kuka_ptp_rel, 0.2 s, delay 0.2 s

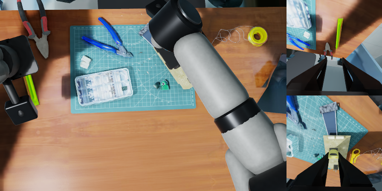R joints -39 3 -32 -62 -15 87 -47, 522 -129 42, -2 0 -100, 50 -87 -1, 24. L joints -24 46 -21 -108 -60 -48 -79, 505 207 124, 31 9 -95, -27 96 0, 42. Camera 330 8 691, 16 -9 -98, -7 -99 8

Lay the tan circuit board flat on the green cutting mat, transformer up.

R: PTP_REL {A1 -0.30, A2 -0.96, A3 0.69, A4 2.03, A5 -0.64, A6 -1.18, A7 0.01}
R: GRIP(0.0)
L: GRIP(42.1)
